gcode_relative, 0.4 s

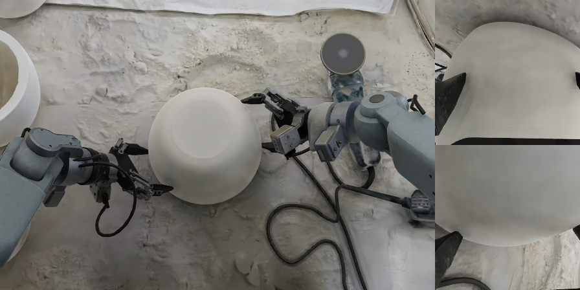R 489 -170 71, 37 69 -62, 73 20 66, 101. L 442 23 60, -6 -71 -70, 90 27 -35, 101. Camera 91 -2 1461, 26 -7 -96, -25 -97 0

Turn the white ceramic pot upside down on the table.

T1 G91 G1 X0.6 Y-2.3 Z-1.1 A-0.1 B0.1 C-0.1 S101.4
T2 G91 G1 X-1.5 Y7.1 Z-3.6 A1.0 B0.0 C-0.3 S101.4
